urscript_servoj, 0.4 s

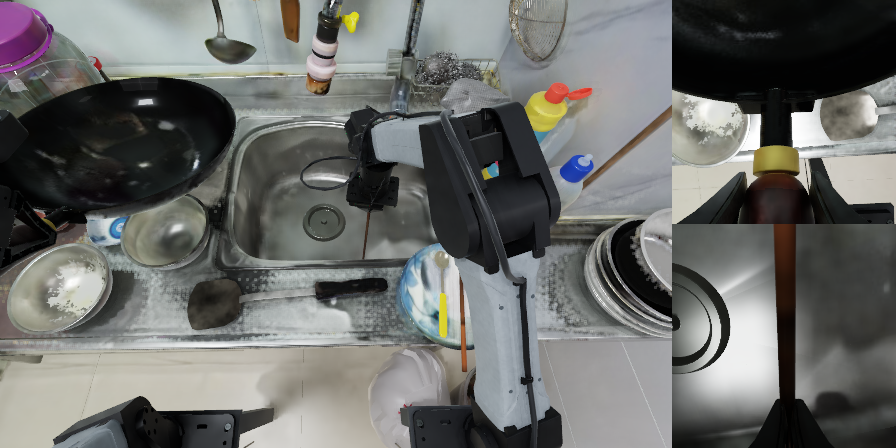R joints 18 138 94 -42 3 27, 433 -100 124, 9 -2 -100, -17 -99 1, 6. L joints 21 68 86 -90 5 25, 203 292 463, 33 3 -94, -7 -100 -5, 31. Camera 54 -16 754, 47 -1 -88, -2 -100 0
servoj([0.3085, 2.4013, 1.6324, -0.7256, 0.0471, 0.4729]) # right
rq_move(240) # right
servoj([0.3685, 1.1855, 1.5002, -1.5626, 0.0935, 0.4300]) # left
rq_move(173) # left

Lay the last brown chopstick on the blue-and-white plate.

servoj([0.2149, 2.0252, 1.4764, -0.9553, 0.0436, 0.4795]) # right
rq_move(255) # right
servoj([0.3110, 1.1779, 1.4790, -1.5526, 0.1017, 0.4369]) # left
rq_move(255) # left
